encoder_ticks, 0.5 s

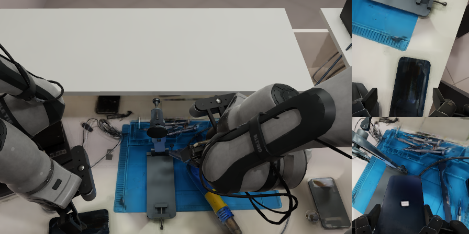R joints -67 14 96 -162 17 185 -15, 396 -57 125, 26 38 -89, 43 -87 -24, 73. L joints 5 4 0 -154 147 202 -75, 269 234 74, 7 -20 -98, -94 -34 0, 87. Camera -62 1 838, 64 0 -77, 0 -100 0
1282,2211,3144,203,2240,4153,1880,73,2105,2098,2047,292,3723,4343,1195,87

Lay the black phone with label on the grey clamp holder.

1333,1884,3383,242,2453,4187,2119,34,2105,2098,2047,292,3723,4343,1195,86
